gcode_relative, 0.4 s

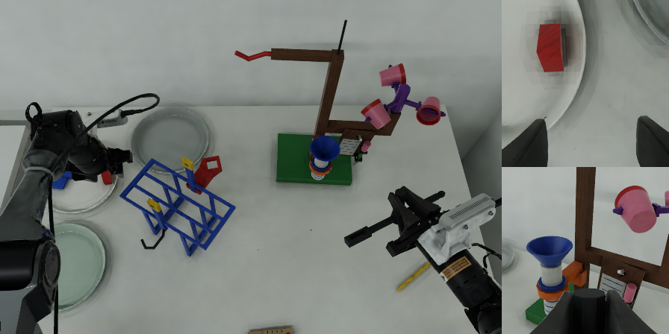R 318 -249 226, 89 44 -10, 44 -90 3, 16. L 441 302 99, 17 -5 -98, 12 -99 7, 47. Camera -12 5 912, 50 0 -87, 0 -100 0

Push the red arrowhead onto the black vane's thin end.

T1 G91 G1 X0.0 Y0.0 Z0.0 A0.0 B0.0 C0.0 S0.8
T2 G91 G1 X-0.9 Y4.9 Z-10.9 A0.6 B1.0 C1.2 S47.7
